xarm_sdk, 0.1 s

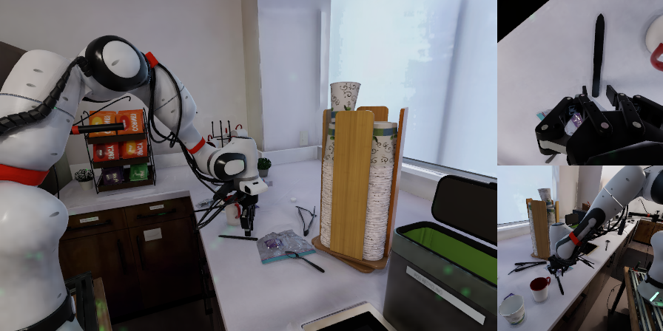R 579 110 40, -1 0 -100, 75 66 -1, 41. Camera 130 -562 511, 55 79 -27, 81 -58 -5
arm.set_servo_cartesian([578.9, 110.1, 40.2, -179.7, -0.6, 131.3])
arm.set_gripper_position(397)

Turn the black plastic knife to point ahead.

arm.set_servo_cartesian([584.2, 110.3, 35.6, -179.8, -0.5, 131.1])
arm.set_gripper_position(399)
